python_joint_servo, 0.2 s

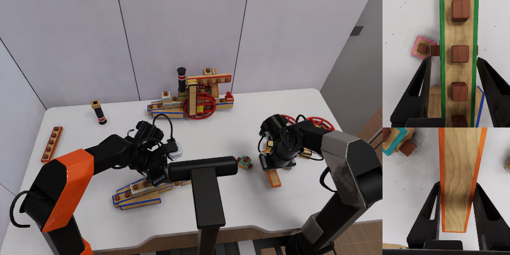R joints 15 91 -57 44 -1 11, 240 -270 44, 16 2 -99, 6 -100 -1, 31. L joints -41 98 -68 31 -16 33, 238 68 80, 11 -49 -86, -97 -23 1, 49. Camera -175 45 830, 62 -7 -78, -11 -99 0
right.servo_j([0.263, 1.594, -1.003, 0.770, -0.019, 0.198])
right.gripper.move(0.031)
left.servo_j([-0.718, 1.715, -1.190, 0.545, -0.275, 0.576])
left.gripper.move(0.049)

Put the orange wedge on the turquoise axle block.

right.gripper.move(0.000)
left.gripper.move(0.051)
